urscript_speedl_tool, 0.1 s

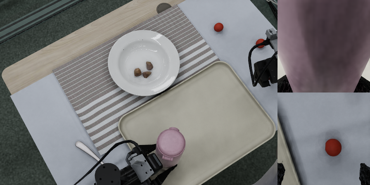R 366 886 395, -10 97 21, 95 3 31, 90. L 70 905 168, 84 17 52, 53 -2 -85, 65. Camera 956, 0 93 36, 100 0 0

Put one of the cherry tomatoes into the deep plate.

speedl(in_tool([0.000, 0.012, 0.011, -0.02, 0.03, -0.02]), a=5) # right
rq_move(12) # right
speedl(in_tool([0.000, 0.000, 0.000, 0.00, 0.00, 0.00]), a=5) # left
rq_move(110) # left
